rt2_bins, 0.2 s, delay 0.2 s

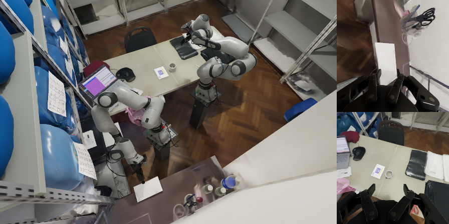R 344 -373 389, 47 1 -88, 2 -100 -1, 89. L -257 674 77, -74 20 -64, -56 34 75, 55. Camera -511 654 1440, 35 -34 -87, -69 -72 0

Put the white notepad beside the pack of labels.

0 128 128 128 128 128 128 0 127 128 112 129 128 127 97
